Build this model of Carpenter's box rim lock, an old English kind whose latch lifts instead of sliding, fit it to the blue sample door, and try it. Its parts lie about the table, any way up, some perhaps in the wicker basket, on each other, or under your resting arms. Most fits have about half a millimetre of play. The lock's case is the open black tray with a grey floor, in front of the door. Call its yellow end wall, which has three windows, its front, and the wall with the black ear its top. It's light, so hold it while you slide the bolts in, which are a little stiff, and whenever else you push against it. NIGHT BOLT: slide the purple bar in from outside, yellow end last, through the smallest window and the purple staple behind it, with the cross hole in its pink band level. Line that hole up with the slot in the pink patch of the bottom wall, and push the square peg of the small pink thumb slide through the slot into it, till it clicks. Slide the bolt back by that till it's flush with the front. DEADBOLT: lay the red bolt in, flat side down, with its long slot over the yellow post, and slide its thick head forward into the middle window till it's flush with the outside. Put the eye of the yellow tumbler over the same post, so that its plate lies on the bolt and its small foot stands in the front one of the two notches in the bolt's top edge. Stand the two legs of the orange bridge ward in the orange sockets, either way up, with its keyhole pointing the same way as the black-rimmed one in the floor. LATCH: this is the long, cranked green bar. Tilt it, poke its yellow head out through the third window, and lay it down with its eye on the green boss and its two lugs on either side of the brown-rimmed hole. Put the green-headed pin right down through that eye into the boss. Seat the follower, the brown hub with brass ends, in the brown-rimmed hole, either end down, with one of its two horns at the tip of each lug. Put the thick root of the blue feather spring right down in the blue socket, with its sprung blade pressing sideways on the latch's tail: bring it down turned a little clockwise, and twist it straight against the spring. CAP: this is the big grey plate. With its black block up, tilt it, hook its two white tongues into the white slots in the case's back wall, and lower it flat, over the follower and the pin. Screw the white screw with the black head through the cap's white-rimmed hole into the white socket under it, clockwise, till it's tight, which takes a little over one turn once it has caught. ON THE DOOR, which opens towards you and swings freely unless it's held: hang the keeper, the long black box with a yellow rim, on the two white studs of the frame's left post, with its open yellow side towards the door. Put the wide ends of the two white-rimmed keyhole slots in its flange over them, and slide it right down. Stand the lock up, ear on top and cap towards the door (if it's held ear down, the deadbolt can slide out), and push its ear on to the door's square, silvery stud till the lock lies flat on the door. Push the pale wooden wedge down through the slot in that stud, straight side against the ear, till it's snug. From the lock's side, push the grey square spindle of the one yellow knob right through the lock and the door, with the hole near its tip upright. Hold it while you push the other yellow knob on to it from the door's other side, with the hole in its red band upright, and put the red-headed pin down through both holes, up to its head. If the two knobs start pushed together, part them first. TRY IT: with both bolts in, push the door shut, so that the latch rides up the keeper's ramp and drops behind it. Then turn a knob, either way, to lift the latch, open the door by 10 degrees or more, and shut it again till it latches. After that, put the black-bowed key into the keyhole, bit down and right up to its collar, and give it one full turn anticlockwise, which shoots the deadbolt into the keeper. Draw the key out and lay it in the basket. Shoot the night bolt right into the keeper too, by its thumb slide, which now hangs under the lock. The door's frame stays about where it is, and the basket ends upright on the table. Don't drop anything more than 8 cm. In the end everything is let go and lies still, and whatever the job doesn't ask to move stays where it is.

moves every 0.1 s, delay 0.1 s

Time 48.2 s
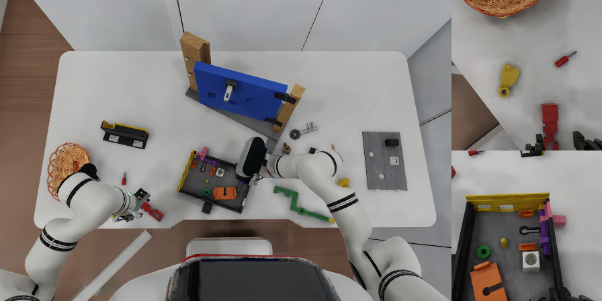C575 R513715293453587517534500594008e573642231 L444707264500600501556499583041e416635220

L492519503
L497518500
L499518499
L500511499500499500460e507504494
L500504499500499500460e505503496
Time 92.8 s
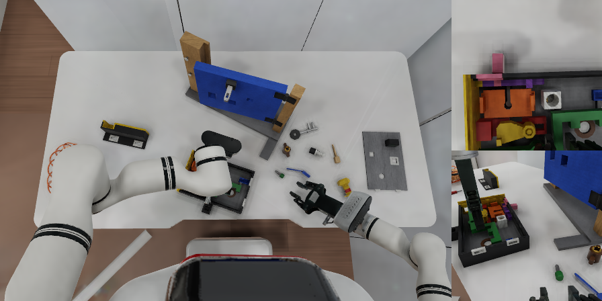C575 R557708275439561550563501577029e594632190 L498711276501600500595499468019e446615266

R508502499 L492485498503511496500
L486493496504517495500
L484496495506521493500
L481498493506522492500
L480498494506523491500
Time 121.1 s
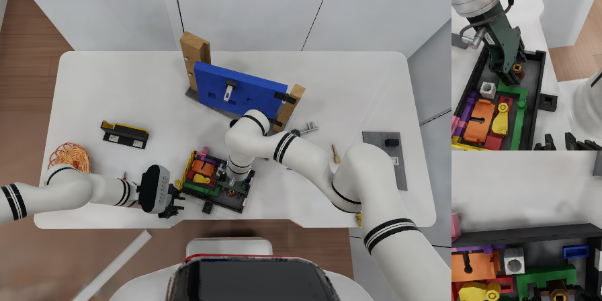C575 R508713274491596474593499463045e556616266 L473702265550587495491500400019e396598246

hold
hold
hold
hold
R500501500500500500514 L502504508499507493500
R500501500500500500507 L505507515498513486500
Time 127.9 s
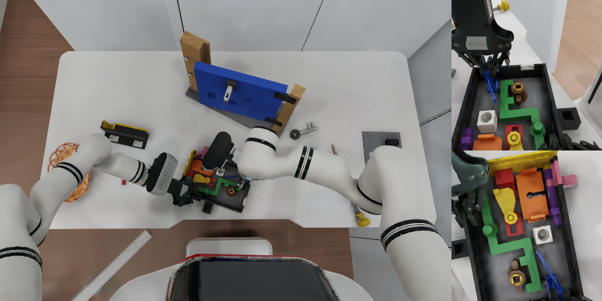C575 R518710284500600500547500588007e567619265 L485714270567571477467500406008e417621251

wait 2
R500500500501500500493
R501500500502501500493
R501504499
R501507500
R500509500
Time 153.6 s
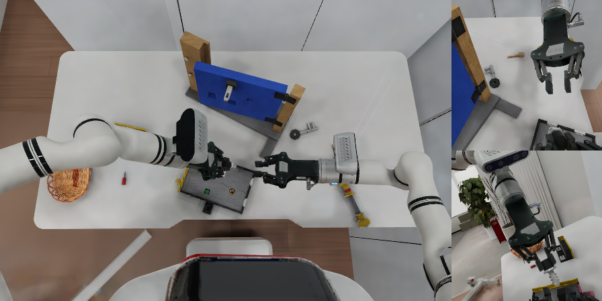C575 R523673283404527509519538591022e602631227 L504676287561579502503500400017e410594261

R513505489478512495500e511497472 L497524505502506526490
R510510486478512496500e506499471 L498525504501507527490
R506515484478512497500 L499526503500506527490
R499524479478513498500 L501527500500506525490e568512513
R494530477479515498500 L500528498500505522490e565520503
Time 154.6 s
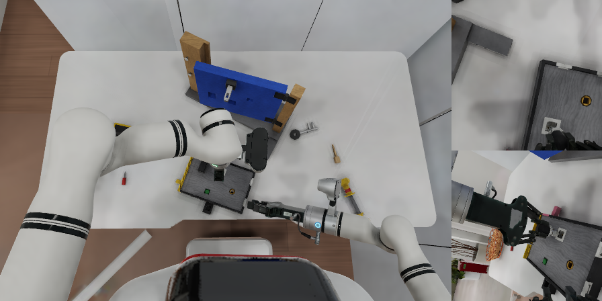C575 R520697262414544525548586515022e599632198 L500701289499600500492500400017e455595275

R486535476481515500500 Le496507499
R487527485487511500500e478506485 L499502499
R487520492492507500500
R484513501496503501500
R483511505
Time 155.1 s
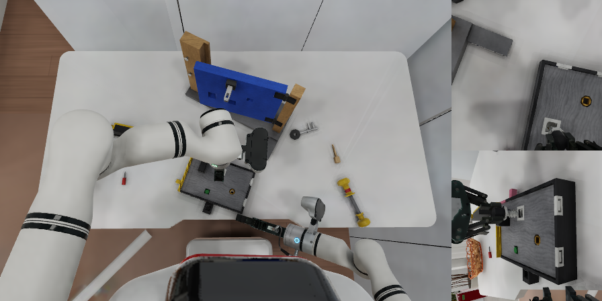C575 R513711255419550529548586484022e589635191 L500701289500600500492500400017e455596275

R489505508
R494501507
R498501503
hold
hold
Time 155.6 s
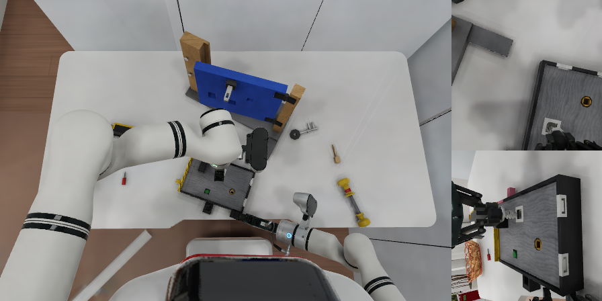C575 R510714257418550529547587483022e587637194 L501701289500600500492500400017e455596275

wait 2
L500499500501500499490
hold
L500502501
L500505500
L500506499
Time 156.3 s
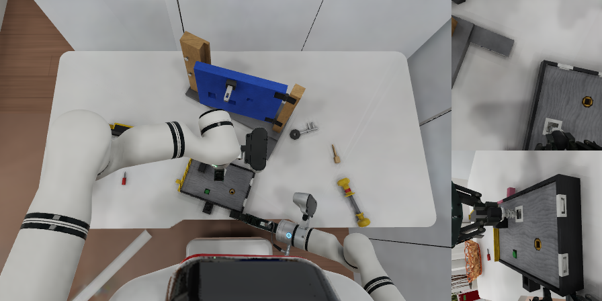C575 R509714257418550529547587483022e587637194 L501702289500600501492501400017e454597275

L500506499
L500505500
L501505499
L500504500
L500502500
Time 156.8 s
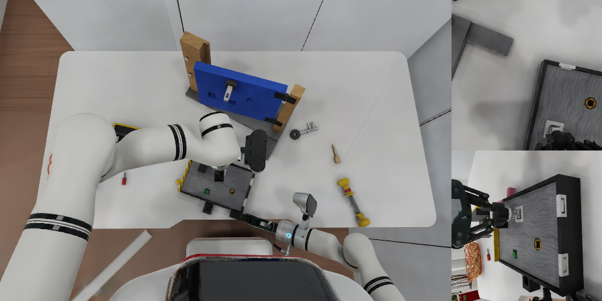C575 R509714257418550529547587483022e587637194 L501704289500600501492501400017e455598274

L500501500e497505499
Le497505499
hold
hold
hold
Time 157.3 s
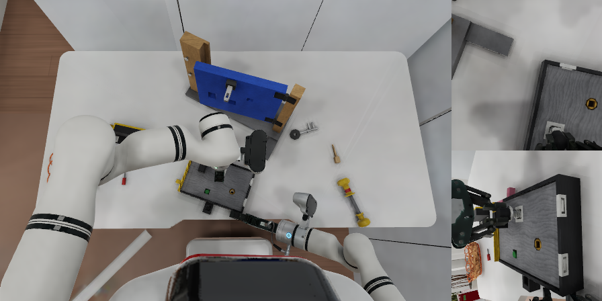C575 R509714257418550529547587483022e587637194 L501705289501600501492501400017e454600274

L500501500
L500503500
L500503500
hold
hold
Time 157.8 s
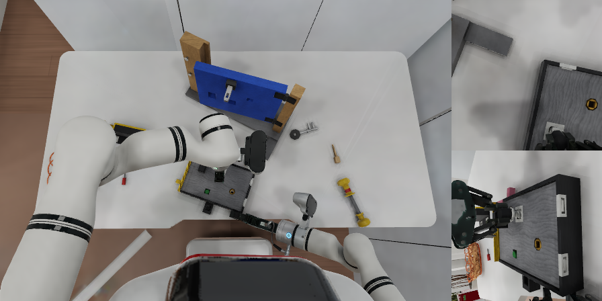C575 R509714257418550529547587483022e587637194 L501705289501600501492501400017e454600274

hold
L500501500500501500518
L500500500500501500518
L500500500500500500515
hold
hold
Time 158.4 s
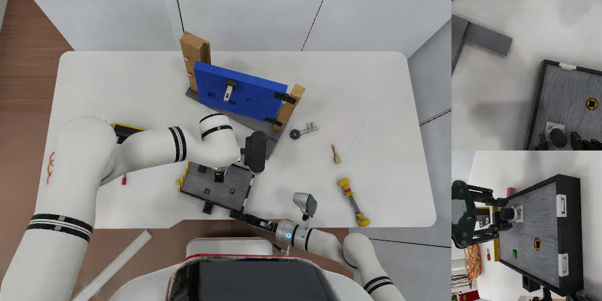C575 R509714257418550529547587483022e587637194 L501706289501600501491501400034e454600274

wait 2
L500488500
L500476500
L502483502
L502497502500499500500
L502502499499488500500
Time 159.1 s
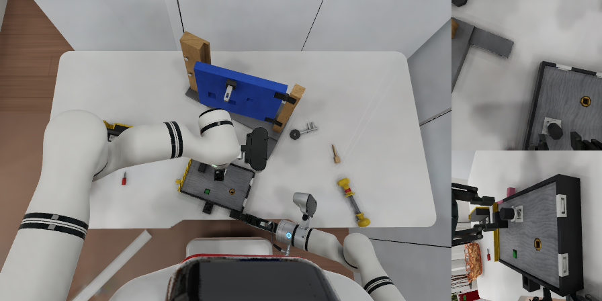C575 R509714257418550529547587483022e587637194 L501700289500600501492501400034e453597275

L502502499499478500500
L502501499500465500500
L501500499500454500500
L501500499500453500500e497513496
L501500499500452500500e497516495
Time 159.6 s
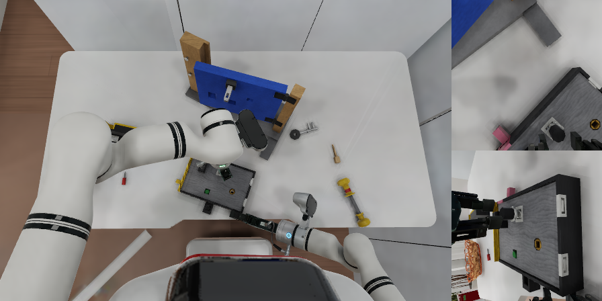C575 R509714257418550529547587483022e587637194 L501701289500600501553500415034e454599274

L499502498499452500500
L499501499500452500500
L500500500500451500500
L501500499500452499500
L501500499500452500500e499514494
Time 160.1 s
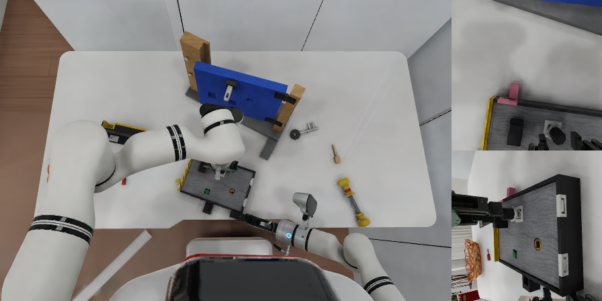C575 R509714257418550529547587483022e587637194 L501701289500600500600500495034e453604272

L500500498499452500500e500515493
L500502497499460500500
L499501499500468500500
L501500500500484500500
hold
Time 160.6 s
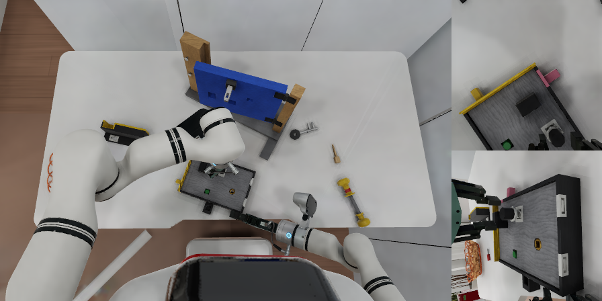C575 R509714257418550529547587483022e587637194 L501701289500600500577500564034e453608270

hold
L502499500
hold
hold
hold
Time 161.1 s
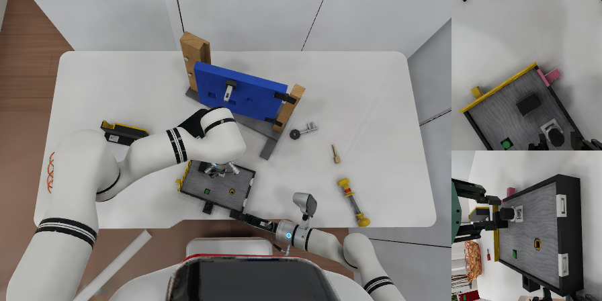C575 R509714257418550529547587483022e587637194 L501701289500600500576500565034e454609270

hold
L501505499501500502500
L501510499501499503500
L502513499501500504500
L502513500502500505500
L502507499501500503466
L502502500500500500466
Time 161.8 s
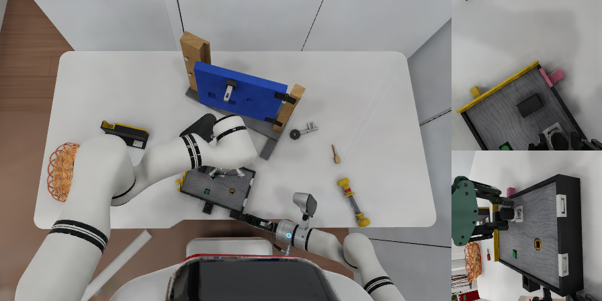C575 R509714257418550529547587483022e587637194 L502706289494600502575504566028e459610269

L500500501501500500480
L500500501501500500484
L500500501500501500484
L500500501500500500484
hold
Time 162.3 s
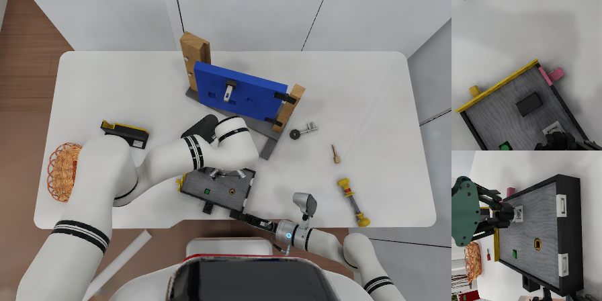C575 R509714257418550529547587483022e587637194 L502706289493600502576504565017e460610268

hold
hold
hold
L499500501499500496490
L498500501498501492490
L497500501498518495490
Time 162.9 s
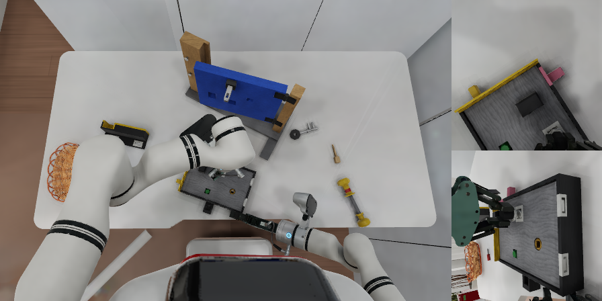C575 R509714257418550529547587483022e587637194 L502706289497600501576502565017e458610269

L498501501499536498490
L499501501500546500490
L499501500500550500490
L499501500500551500490
L499502500500551500490
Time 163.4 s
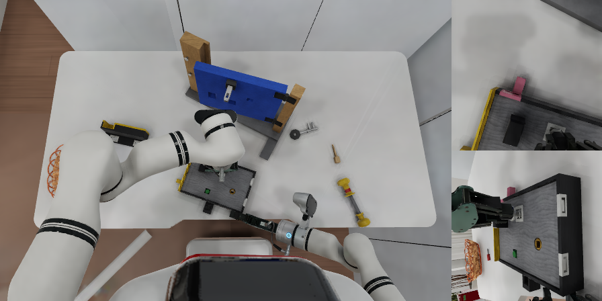C575 R509714257418550529547587483022e587637194 L502706289500600500600500491017e454609270

L499502500500551500490
L499502500500551500490
L499502499500551500490e499503499
L499502499500551500490e499504498
L499502499500551500490
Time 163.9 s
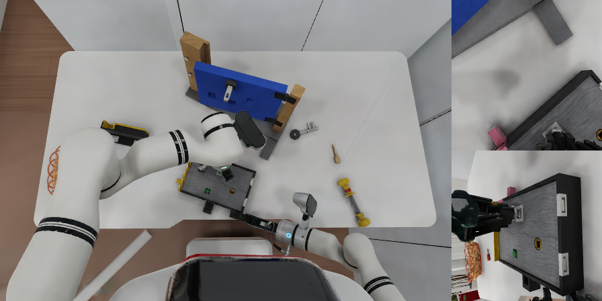C575 R509714257418550529547587483022e587637194 L502706289500600500544500410017e454607271

L499502499500551500490
L499502499500551500490
L499502499500551501490
L499502499500551501490
L499502499500550500490e500503499
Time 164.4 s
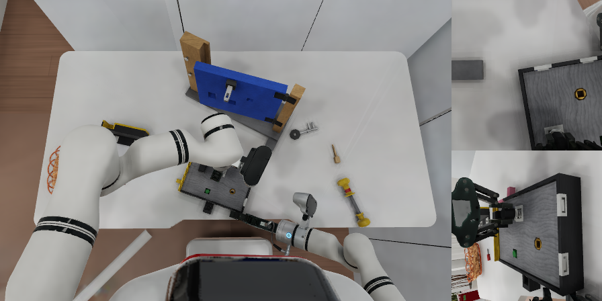C575 R509714257418550529547587483022e587637194 L501707289500600500446500416017e455606271

L499502499499550500490e499505498
L499502499499551500490
L499502499500550500490
L499502499500550500490
L499502499500551501490
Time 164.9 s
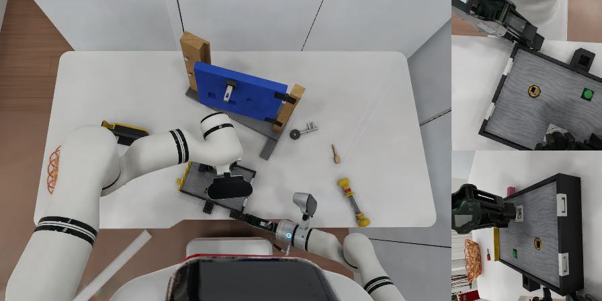C575 R509714257418550529547587483022e587637194 L501707289501600500400501501017e455605271

L499502499500551501490
L499502499500551500490
L499502499499551500490e499504498
L499502499499551500490e500505498
L499502499500550500490
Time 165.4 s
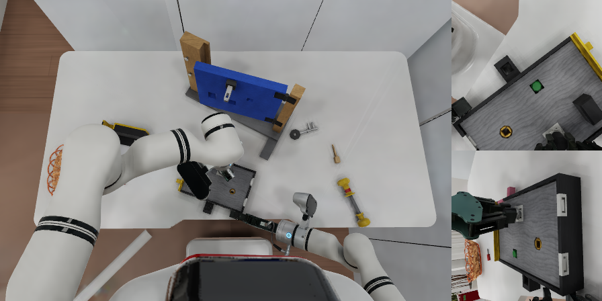C575 R509714257418550529547587483022e587637194 L502708289500600500449500586017e456605272

L499502499500550500490
L499502499500551501490
L499502499500551501490
L499501499500551500490
L499501499500551500490e498504499
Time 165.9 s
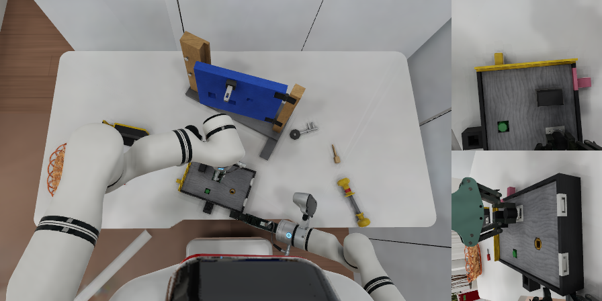C575 R509714257418550529547587483022e587637194 L502708289500600500547500588017e456604272

L499502499500551500490e499505498
L499502499499551500490
L499501499499551501490
L499501499500550501490
L499501499500550500490
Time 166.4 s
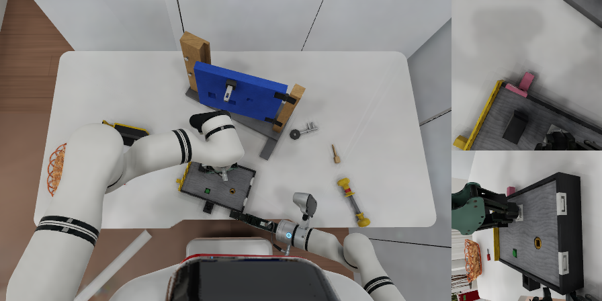C575 R509714257418550529547587483022e587637194 L502708289500600500600500506017e456604272

L499501499499551500490e497503499
L499501499500551500490e498504498
L499502498500550500490
L499502498499551500490
L499501498499542501490
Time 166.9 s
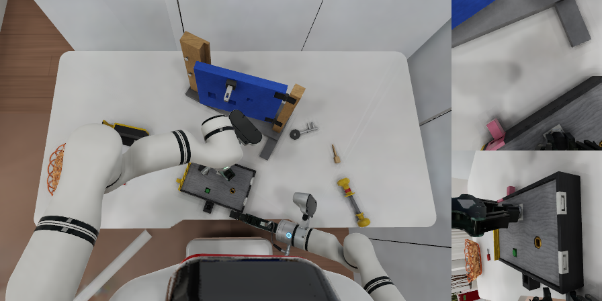C575 R509714257418550529547587483022e587637194 L502709289501600501558500418017e456604272

L499501498500533500490
L499501498499518500490
L499501498499503500490
L500501498
L499501498
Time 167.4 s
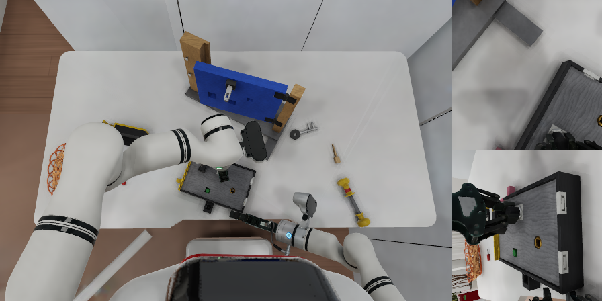C575 R509714257418550529547587483022e587637194 L501709289501600500521500402017e456603272

L499501498
L499501498
L499501498
L499501498
L499501498
L500501498
L499501498
L499501498
L499501498
L499501498500516500490
L499501498500532500490
L500501498499540501490
L500501498499545501490
L500501498500545500483
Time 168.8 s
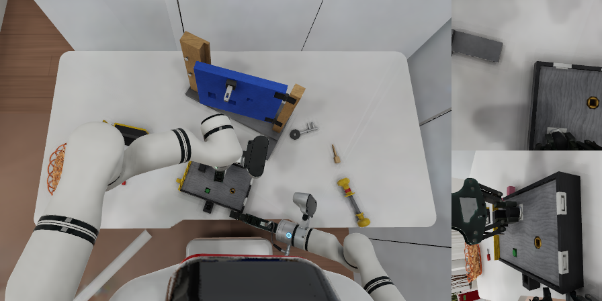C575 R509714257418550529547587483022e587637194 L501709289500600500471500404018e456603272

L500501498500545500482
L501500498499546500482
L500500498499545500490e499505498
L500500498500536500490e498505498
R501500502 L498501497500528501490
